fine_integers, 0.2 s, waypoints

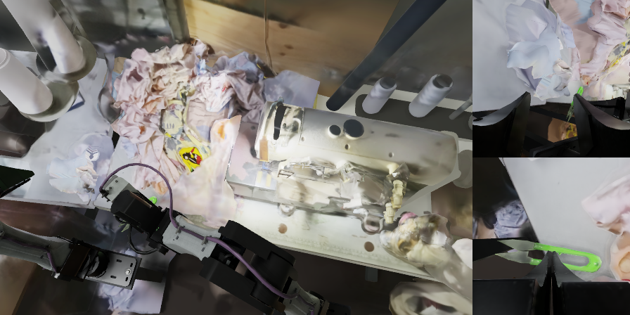R 156 217 24, 31 70 -65, 91 -40 0, 0. L 162 487 130, 83 -35 -43, 12 -65 75, 50. Camera 7 -95 867, 39 9 -91, 21 -98 0
15551,21693,2377,-20925,-13625,-9683,12,16202,48666,13009,21116,6353,10671,5038

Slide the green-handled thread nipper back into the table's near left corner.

15383,21073,1388,-21032,-13693,-9567,0,16203,48669,13011,21118,6349,10673,5050
